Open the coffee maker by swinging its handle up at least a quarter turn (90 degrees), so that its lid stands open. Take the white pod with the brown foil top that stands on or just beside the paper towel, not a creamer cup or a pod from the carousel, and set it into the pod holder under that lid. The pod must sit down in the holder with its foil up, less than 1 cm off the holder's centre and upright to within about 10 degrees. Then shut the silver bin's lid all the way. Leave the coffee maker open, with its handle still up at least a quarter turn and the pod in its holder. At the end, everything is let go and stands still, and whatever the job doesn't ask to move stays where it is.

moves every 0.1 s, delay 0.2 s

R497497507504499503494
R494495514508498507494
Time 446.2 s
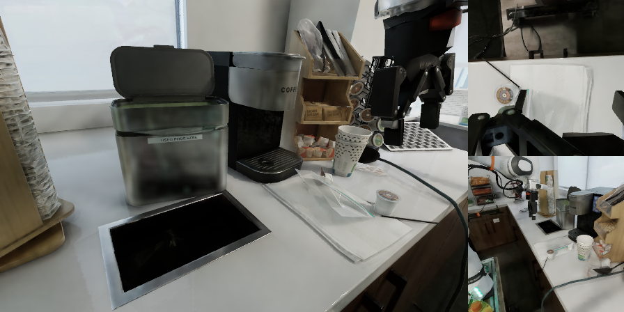C524 R567526331522597492413516452088e639431259

R490491524514496512487
R491487530518495515491
R493484533521494516484
R495483533522494516491
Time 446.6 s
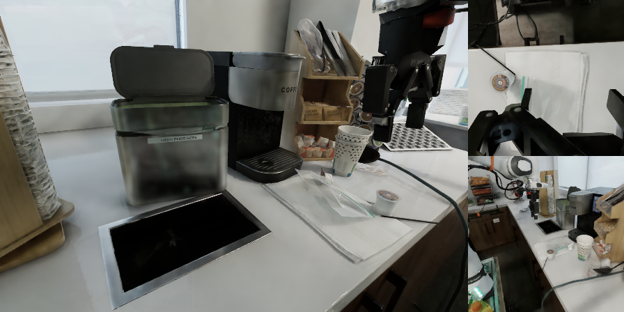C524 R563526335515599498413513452076e640431258

R496483533522493517485
R496484533522493517491
R496484533522493516484
R496485533522494516490
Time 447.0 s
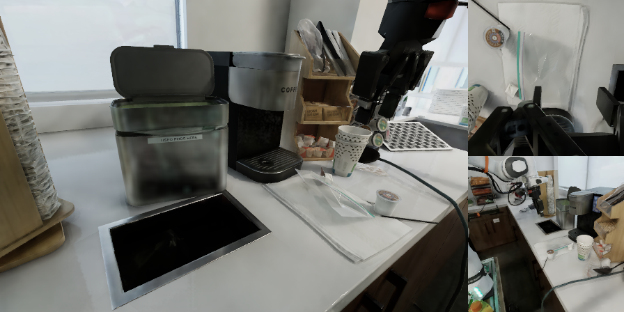C524 R558521345497598518414507450058e644432252

R496484533522494516485
R496484533522494516491
R496484533522494515485
R496484533522494515491
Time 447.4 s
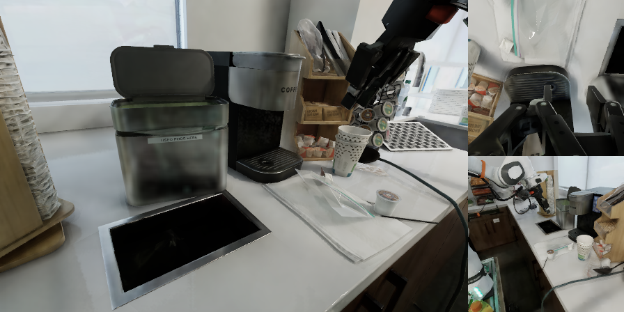C524 R554517355479590537416502446039e648433249

R495484533522494515485
R494484534522494515491
R496490525516495510494
R496493524514496509491
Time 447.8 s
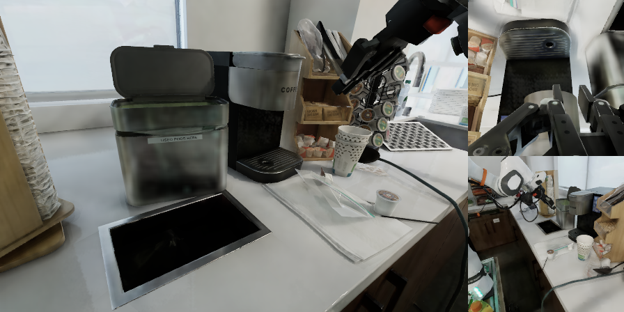C524 R551512365462575554418499442021e648433249

R494492523514496509491
R494491523514496509494
R497495518510497506500
R498496516509497504491
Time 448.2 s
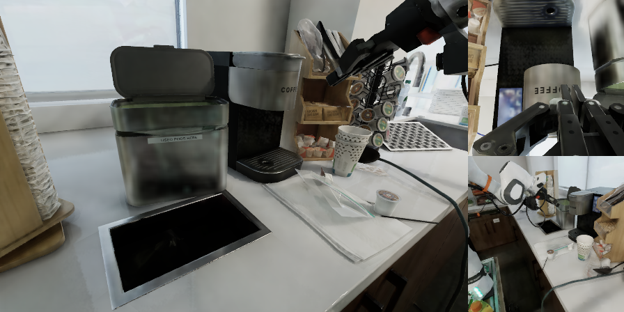C524 R548509371452562562420498440008e645432253

R497495515508497504491
R497494514508497504494
R498495514508497504500
R497495513508497504500
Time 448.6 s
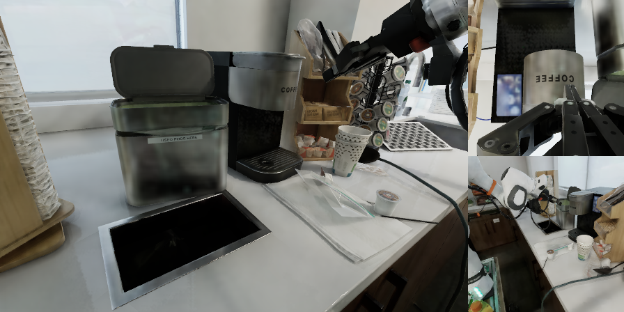C524 R547508375447554565422498438000e642431258

R496495513508497504500
R496495512507498503500
R497496510505498502500
R499496508504499501500
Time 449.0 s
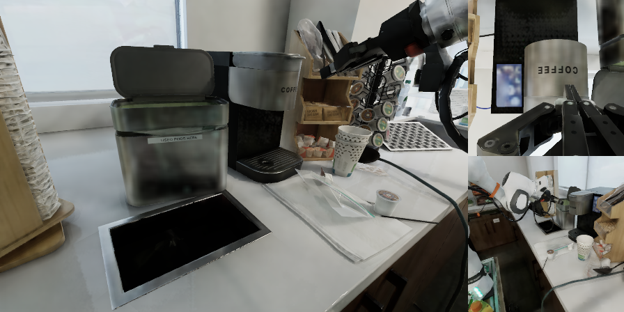C524 R546507377444548567423498437000e640431262

R500495507503499500500
R500495507503499500500
R500495507503499500500
R500495506503499499500
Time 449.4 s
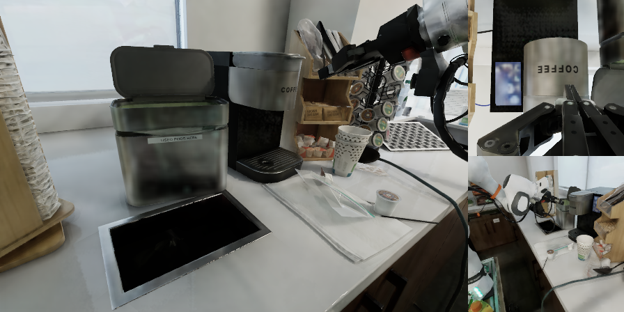C524 R546507378442546568423498436000e639431265

R499497505
R499498504
R499499502
hold
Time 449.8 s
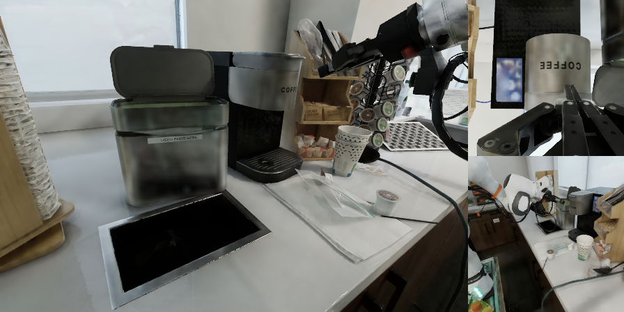C524 R546506379442545568423499436000e639431265

hold
hold
hold
R490500511
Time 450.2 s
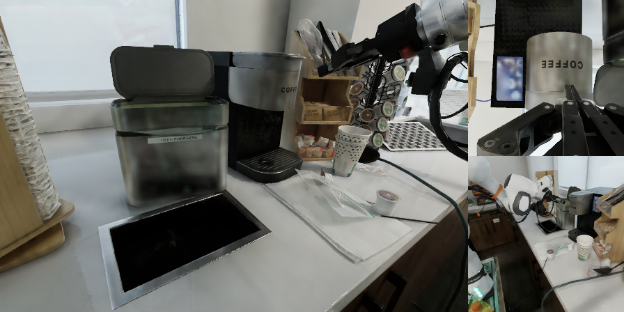C524 R546506380442544569424500435000e638431266

R481500523
R482501523
R481502524
R482503523
R485501518
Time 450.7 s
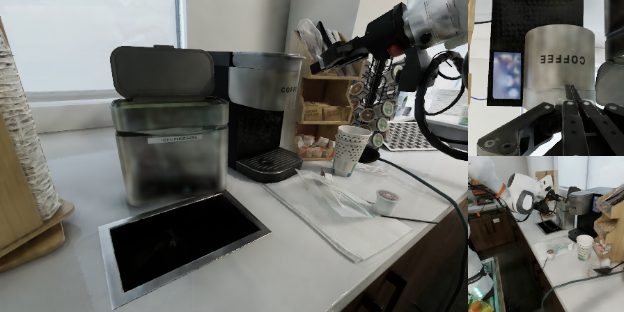C524 R542505384442544568424501435000e636431269

R489499514
R493490510
R496482506
R498476504
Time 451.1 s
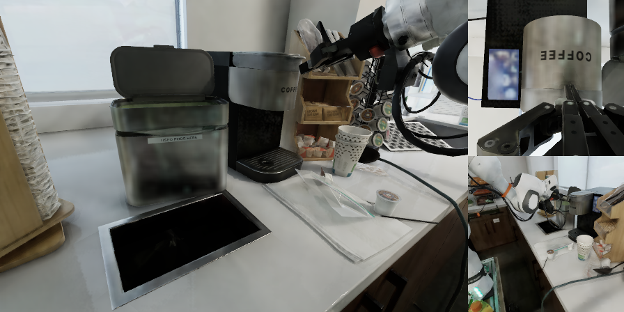C524 R538505389441543568424501435000e633432274

R499472502496501498500
R497466503495501498500
R496460505494502497500
R494458507493502497500
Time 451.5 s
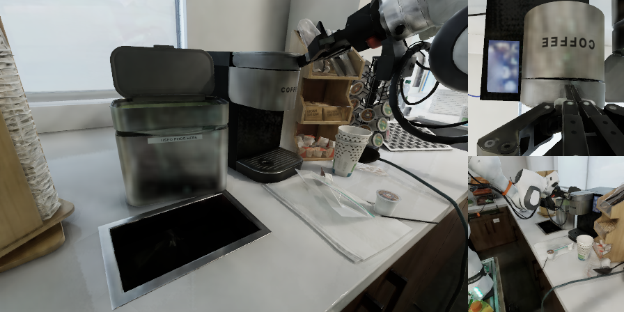C524 R537501391442544568425502434000e634432274

R492459509493502497500
R492466509493502498500
R492474507494502498500
R502491496494501498500
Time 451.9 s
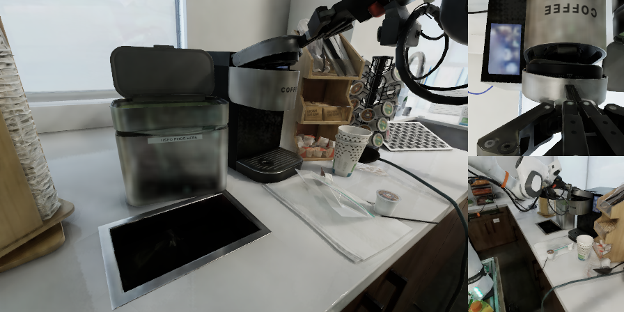C524 R536491393444549566425502434000e639431271

R511505485494501498500
R516522479494501498500
R519536475494501498500
R513537483495501498500
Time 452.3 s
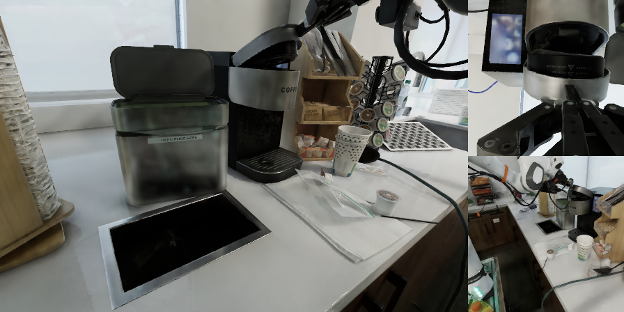C524 R535487394445552566424502435000e641431272

R504532492496501500500
R495512501496501501500
R489497507496501500500
R485476512494503499500
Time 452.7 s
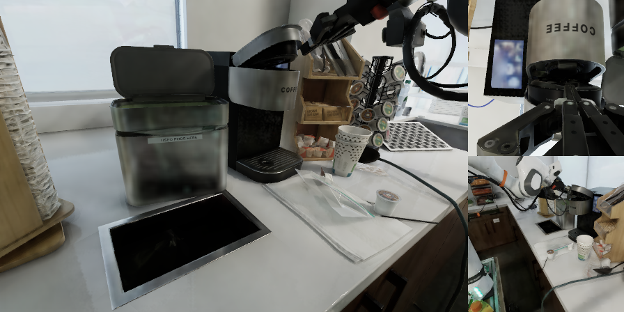C524 R538497391447556564424503435000e641431271

R482462515491504496500
R479456518489506495500
R476455520489506495500
R471458525490507495500
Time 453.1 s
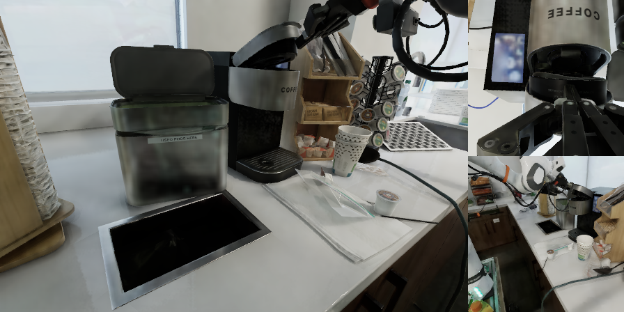C524 R535491395450559563423502437000e639431273

R467463529491507496500
R462471533492506497500
R459477535493505499500
R465486528494503500500
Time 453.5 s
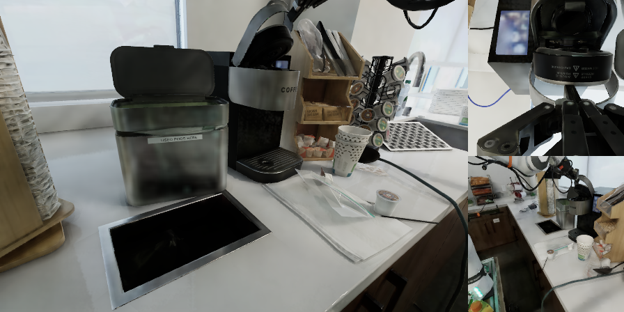C524 R530478402457566562419503441000e635432276

R466492525494501499500
R470495521495500499500
R473495519495500499500
R479495515496500499500
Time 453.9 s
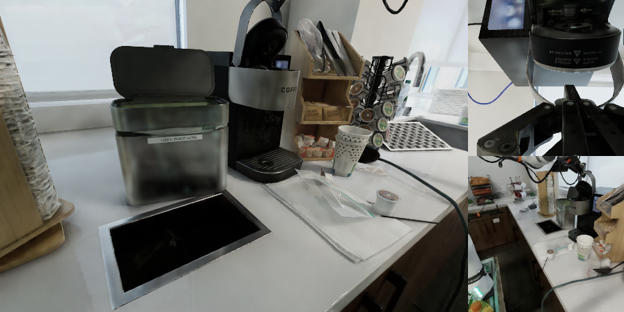C524 R522474411460569561417502444000e625435284

R482496513496500499500
R485497510496500500500
R486498508496499500500
R488499506496499500500
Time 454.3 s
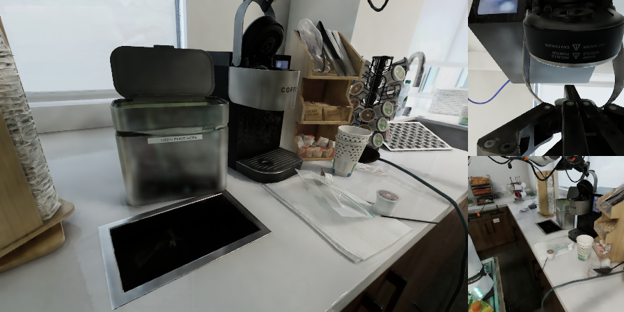C524 R517473416461570560417502444000e618437288

R488499505496499500500
R489499504496499500500
R489498503496499500500
R490498501496499500500
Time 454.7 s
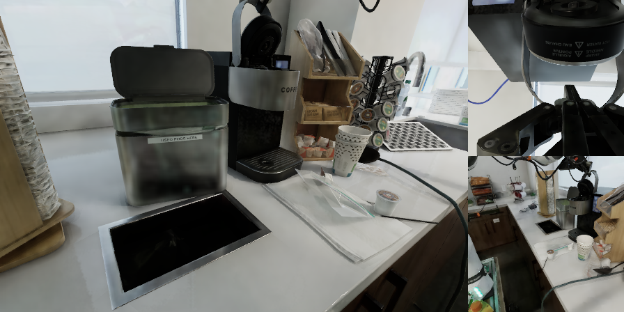C524 R515473419461570560417502444000e615439291

R491498499497499500500
R493498497497499500500
R494497495497499500500
R495497494497499500500
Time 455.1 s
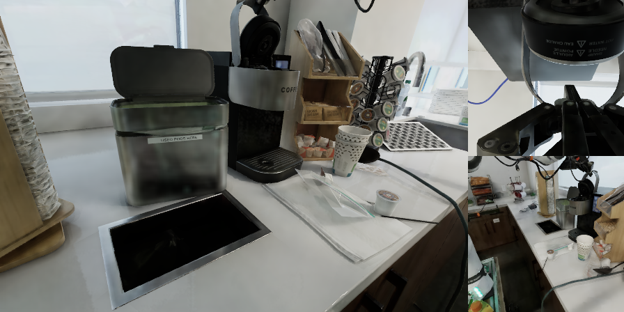C524 R513474421461570560417502444000e613441293

R496497493497499500500
R496497493497499500500
R496497494497499501500
R496498495
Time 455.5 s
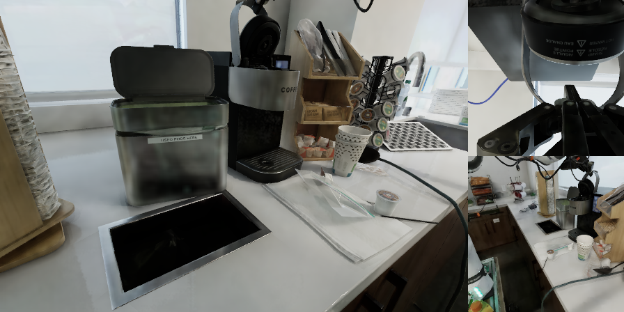C524 R513474422462571559417502444000e613441293

R497500496
R498501498
R498501499
R499501499
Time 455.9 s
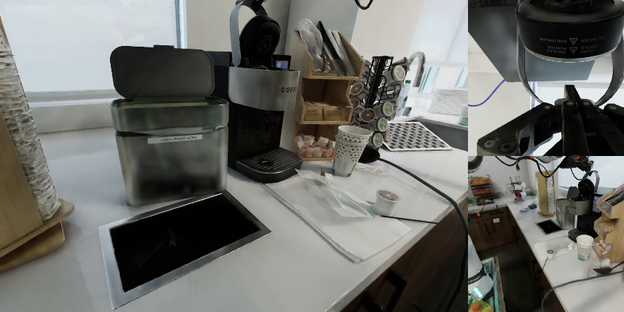C524 R512473421461572557417500444000e613441293

hold
hold
hold
hold
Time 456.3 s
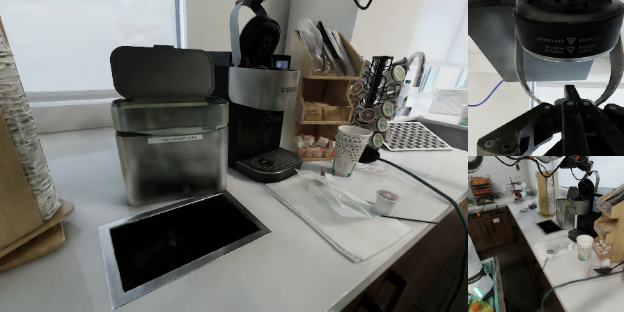C524 R511473420461572557418500443000e613441293

hold
R509495489
R517489478
R527487467498498498500
R536487458497496497500
R544490454496495495500
R548499453495495495500
R549507452494495494500
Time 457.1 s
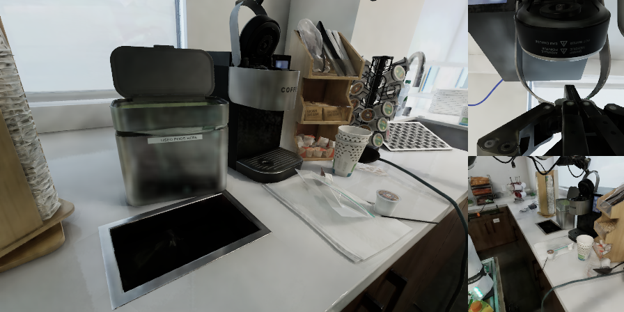C524 R515469415460573555419499442000e617438289

R548513452494495494500
R537512461495496496500
R536516463495497496500
R537521464495498496500
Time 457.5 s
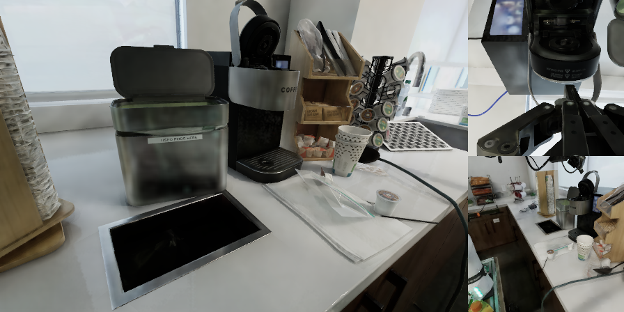C524 R526468405461578549421500438000e627434282

R540525462495499496500
R534520469497500497500
R536522470497501496514
R539526471498502496500
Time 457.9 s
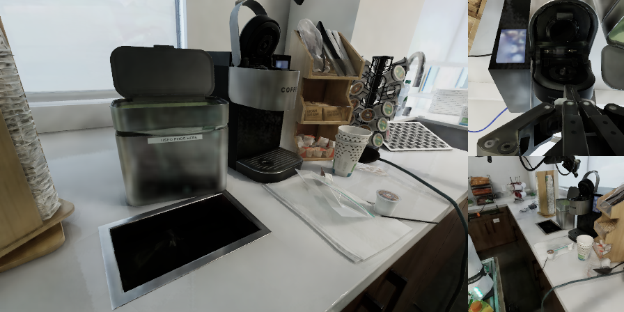C524 R534473397463582544422499437000e634432277

R543530470498503495500
R537525475499503496491
R537526475499503497500
R537528475499504497500
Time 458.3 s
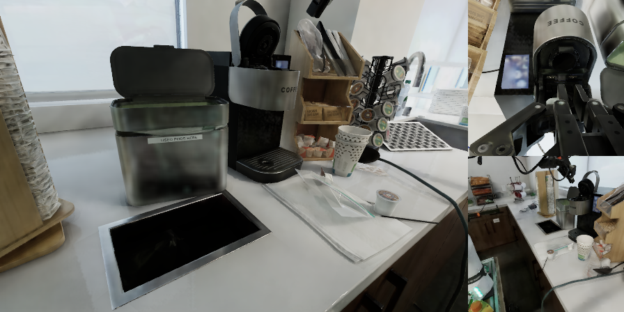C524 R542480390465585541422498437012e640431272

R539533474499504497508
R533526478501504498508
R532527479502504499516
R532529479502504499511
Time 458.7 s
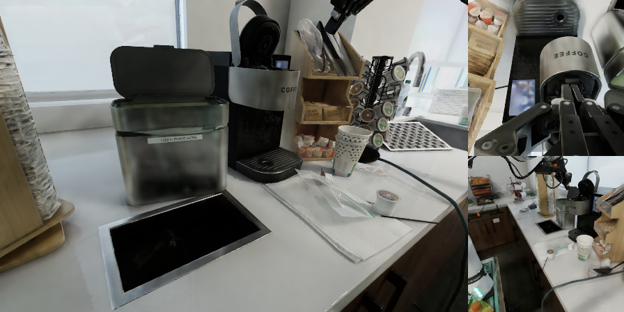C524 R550488385468587537421498438008e646431268

R534534478502504499507
R528527482503504500500
R528528482503504500511
R530529481504504500511
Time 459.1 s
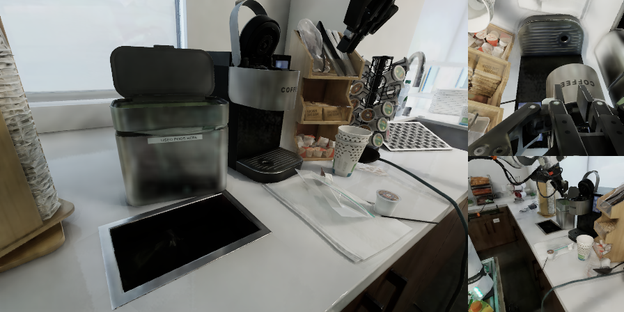C524 R557496380471589536420498440022e651432264

R533534480503504499511
R527527483504504500500
R528528482503504500511
R529529481503504500511
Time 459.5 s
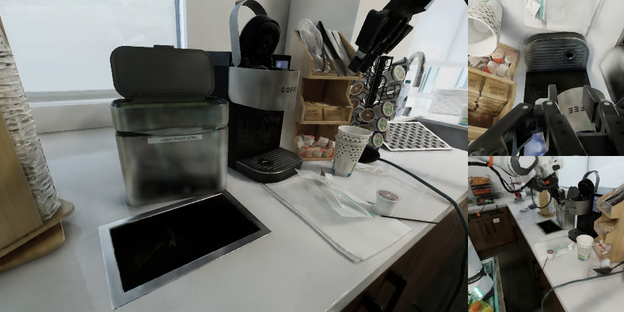C524 R564505376472589535419498441033e654432260

R532533479503504500509
R527526483504504500500
R528527482504503500512
R529529481504503500511
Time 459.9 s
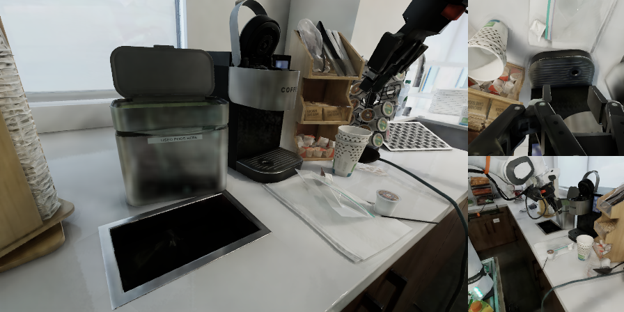C524 R571514372474590534418498443044e657433257

R532533480503504500510
R526526483503503500500
R527527483503503500511
R528528482503503500511
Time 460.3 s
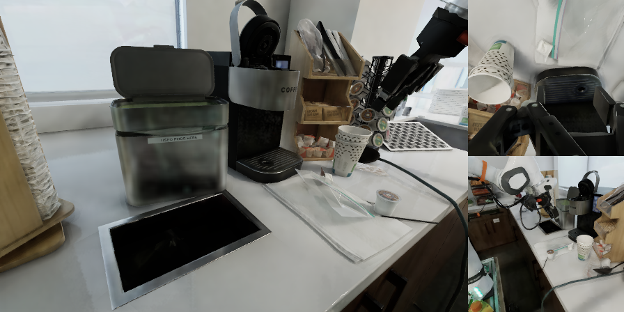C524 R578523368476591534417498445055e660434253

R532533481503504500508
R526526484504503501500
R525529484504503501509
R524532484504503501509
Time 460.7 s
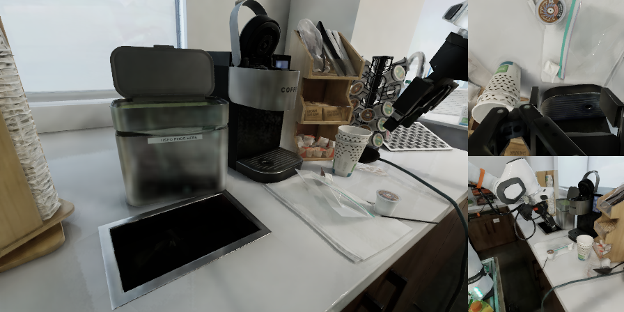C524 R584532364477592533416499446066e661435250

R525535483503503500506
R521529485503502500500
R515527489503502501500
R509524493504501501500
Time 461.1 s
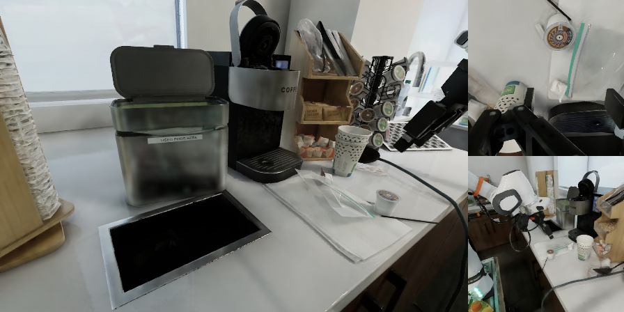C524 R591541360479592533414499448075e661436248

R507524495504501501500
R506523496503501500500
R506521497503501500500
R505517498503501500500
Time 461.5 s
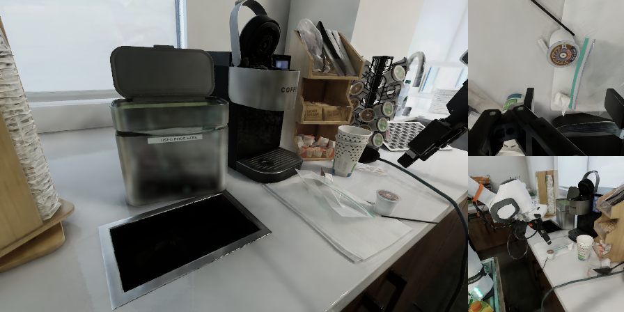C524 R593547358478592534414498449075e660435249

R505515498503501500500
R504514498
R504513498
R504513497
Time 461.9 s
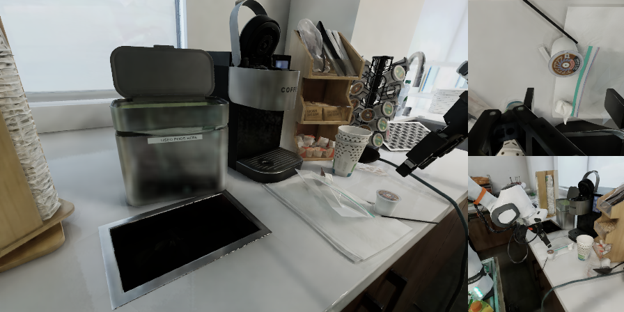C524 R593552358479592534414499449075e658434252

R504510497
R503507497
R503504497
R503503497503501501500
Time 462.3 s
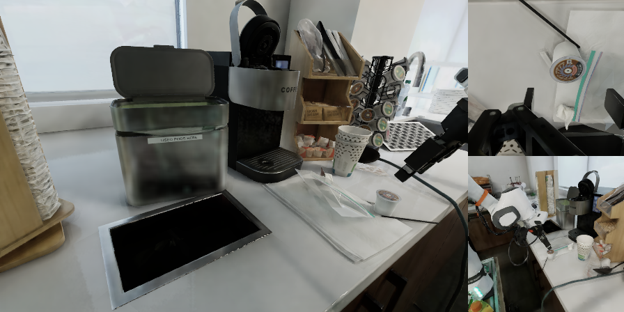C524 R594554358479592534414499449075e656433254

R503502497503501501500
R503503497503501501500
R502503496
R501502497
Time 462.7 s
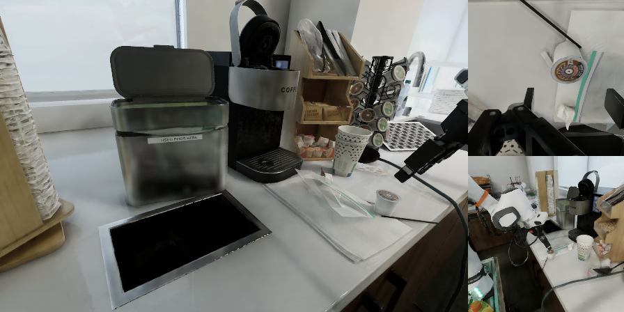C524 R594555358479591535414500449075e656433254

Re505501500
Re505501500
R499498500
R498498500
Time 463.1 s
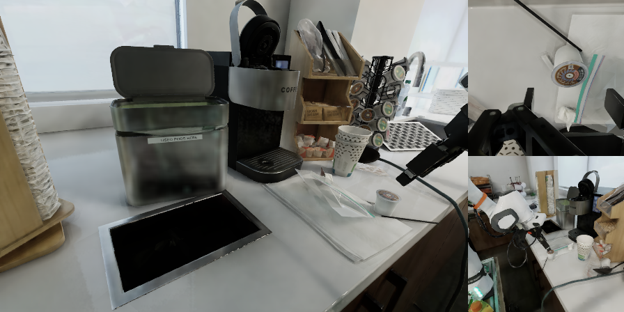C524 R595556357479591536414500450075e655433254

R497498499
R497498499
R497498499
R498498500
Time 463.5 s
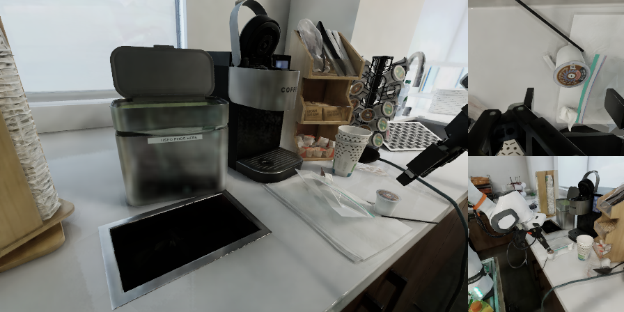C524 R595556357479591537413500450075e656433254

hold
hold
hold
hold
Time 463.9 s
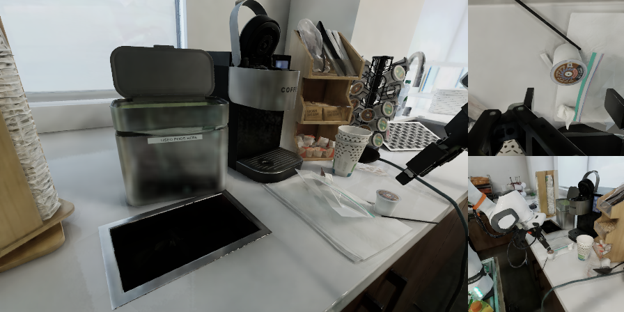C524 R594555357478590537414500450075e656433255

hold
R495512503499499499500
R491522506499498499500
R488527508
R489531511
R491531512
R493528512
